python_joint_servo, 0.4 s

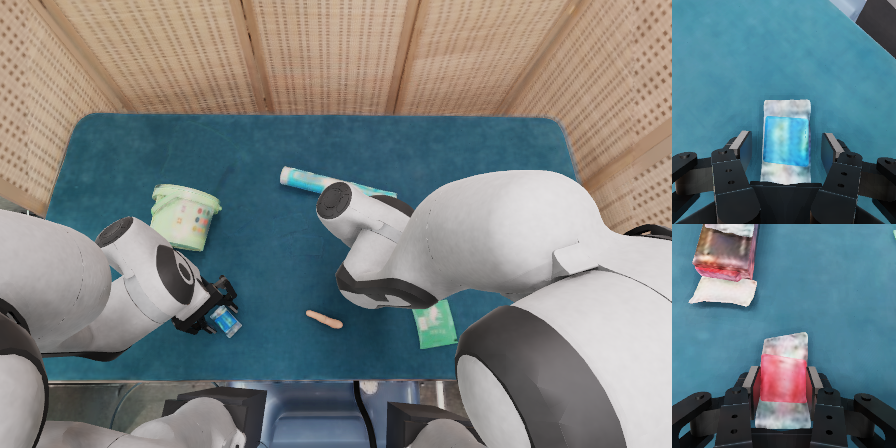R joints 15 21 9 -138 -44 141 104, 415 -116 23, 3 -41 -91, -100 -6 0, 32. L joints -8 3 15 -168 -34 148 124, 234 251 23, -26 -32 -91, -77 63 0, 52. Camera 154 1 856, 37 2 -93, 8 -100 2
right.servo_j([0.270, 0.366, 0.153, -2.414, -0.762, 2.465, 1.823])
right.gripper.move(0.032)
left.servo_j([-0.138, 0.057, 0.258, -2.933, -0.596, 2.591, 2.170])
left.gripper.move(0.052)

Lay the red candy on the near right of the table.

right.gripper.move(0.000)
left.servo_j([-0.132, 0.063, 0.252, -2.926, -0.593, 2.588, 2.171])
